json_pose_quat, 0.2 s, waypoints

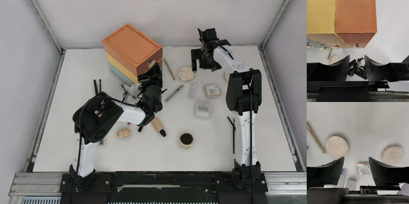R 536 -218 67, 46 3 -89, 7 -100 1, 85. L 443 22 185, 98 19 0, 1 -1 100, 50. Camera -173 7 949, 51 3 -86, 0 -100 -3
{"right": {"position": [0.536, -0.218, 0.067], "rotation": [0.005, -0.970, -0.037, -0.239], "gripper": 0.085}, "left": {"position": [0.443, 0.022, 0.185], "rotation": [0.448, 0.455, 0.543, 0.546], "gripper": 0.050}}

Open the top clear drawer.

{"right": {"position": [0.533, -0.207, 0.070], "rotation": [0.009, -0.970, -0.053, -0.238]}, "left": {"position": [0.451, 0.023, 0.185], "rotation": [0.447, 0.456, 0.543, 0.546], "gripper": 0.049}}
